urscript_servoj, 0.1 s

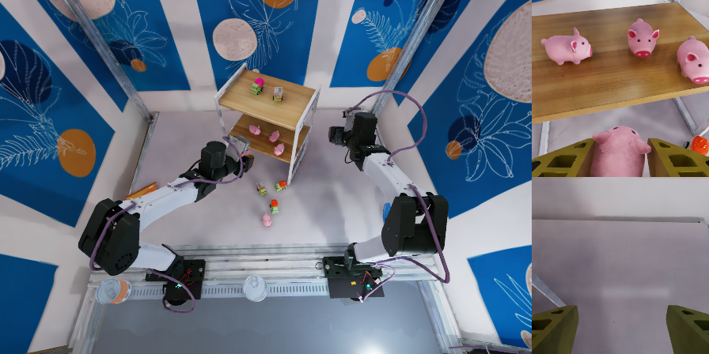R joints 0 85 61 -6 0 0, 456 -306 212, 86 1 -51, 1 -100 0, 57. L joints -32 83 49 10 6 2, 365 55 192, 70 -57 -43, -62 -78 1, 30. Camera -110 -12 850, 50 0 -87, -2 -100 -1
servoj([0.0058, 1.4887, 1.0576, -0.0988, 0.0038, 0.0063]) # right
rq_move(99) # right
servoj([-0.5665, 1.4478, 0.8488, 0.1747, 0.1002, 0.0311]) # left
rq_move(172) # left

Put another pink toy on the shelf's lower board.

rq_move(98) # right
servoj([-0.5678, 1.4285, 0.8643, 0.2144, 0.0833, 0.0182]) # left
rq_move(231) # left
